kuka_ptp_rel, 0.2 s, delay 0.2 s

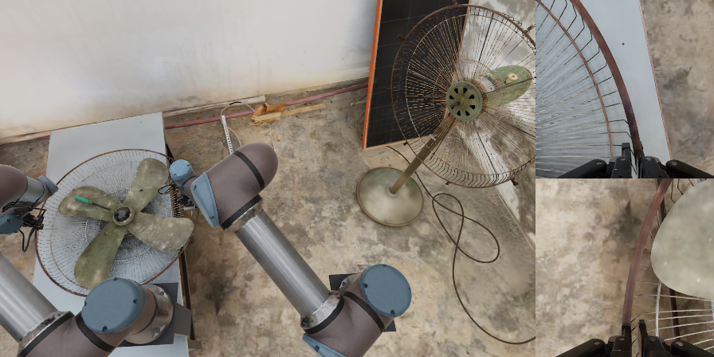R joints 129 -19 77 -148 -89 36, 462 248 91, 0 1 -100, -7 100 1, 10. L joints 136 -18 76 -147 -90 48, 401 907 90, 1 -1 -100, 3 100 -1, 7. Camera -112 -28 1339, 49 -3 -87, -5 -100 0

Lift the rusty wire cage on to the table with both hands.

R: PTP_REL {A1 0.07, A2 -0.07, A3 0.12, A4 0.23, A5 -0.38, A6 0.07}
R: GRIP(44.3)
L: PTP_REL {A1 -0.01, A2 -0.01, A3 0.00, A4 -0.06, A5 0.12, A6 -0.04}
L: GRIP(43.6)
